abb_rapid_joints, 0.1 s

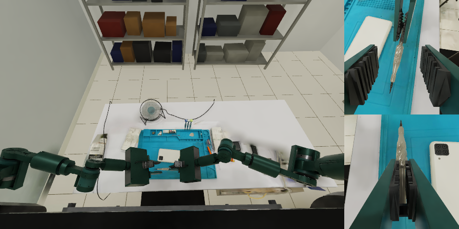R joints -82 76 40 -91 39 45 -34, 238 2 77, 3 70 -72, 100 -5 -1, 7. L joints 58 62 3 -111 -8 42 -35, 229 69 130, 11 -69 -71, -99 -16 1, 40. Torso joints 16. Base. Camera 61 -1 847, 56 0 -83, -1 -100 -1
T_ROB_R: MoveAbsJ [-81.9,76.3,39.9,-90.7,39.0,45.5,-33.8], vmax, fine, tool0;
T_ROB_R: g_MoveTo 6.6;
T_ROB_L: MoveAbsJ [57.7,62.2,2.6,-110.7,-7.6,41.9,-35.0], vmax, fine, tool0;
T_ROB_L: g_MoveTo 40.0;
Set_torso [15.5];
Set_base [0.0,0.0,0.0];

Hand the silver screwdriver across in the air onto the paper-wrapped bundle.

T_ROB_R: MoveAbsJ [-78.4,74.3,37.7,-89.1,47.0,45.9,-41.0], vmax, fine, tool0;
T_ROB_R: g_MoveTo 0.7;
T_ROB_L: g_MoveTo 39.9;
Set_base [-0.1,0.0,0.0];
